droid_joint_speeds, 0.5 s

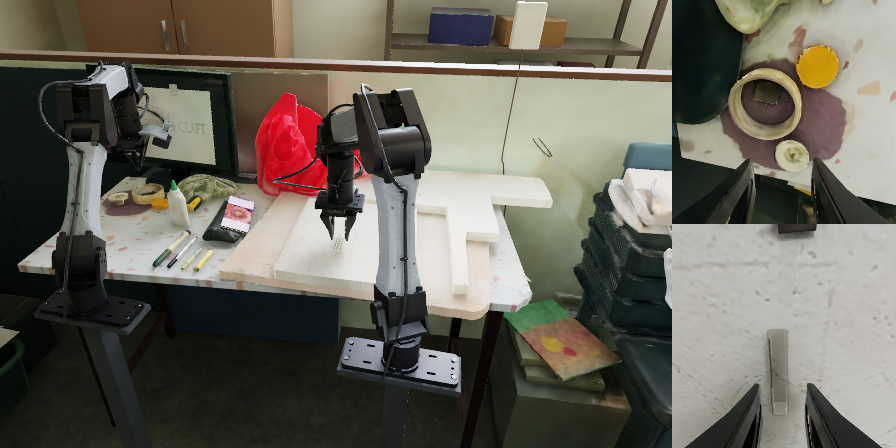R joints 32 103 78 -64 0 27, 280 -137 81, 1 1 -100, 8 -100 -1, 31. L joints 20 135 136 -86 0 89, 444 467 126, 8 3 -100, -93 -35 -8, 40. Camera -603 -332 630, 84 19 -50, 23 -97 1

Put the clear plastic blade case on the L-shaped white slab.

[0.00, 0.01, -0.07, 0.09, 0.00, 0.00, 0.69, 0.00, 0.00, 0.00, 0.00, 0.00, 0.00, 0.60]
